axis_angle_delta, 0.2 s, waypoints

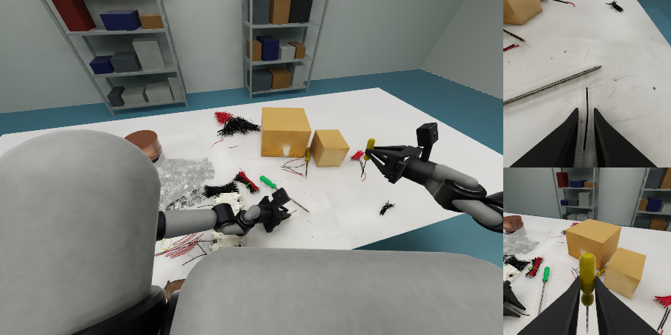R 444 -273 245, 80 58 -17, 59 -81 -1, 17. L 374 -62 12, 30 -83 -47, -94 -33 -1, 18. Base. Camera 61 58 573, 69 1 -73, 2 -100 1

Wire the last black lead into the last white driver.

right position: 0.0 0.0 0.0; rotation: 0.75 -0.64 0.16 0.2; gripper: 0.0
left position: 0.0 0.0 -0.3; rotation: 0.86 0.50 0.12 0.2; gripper: 1.8
base: 0.0 0.0 0.0
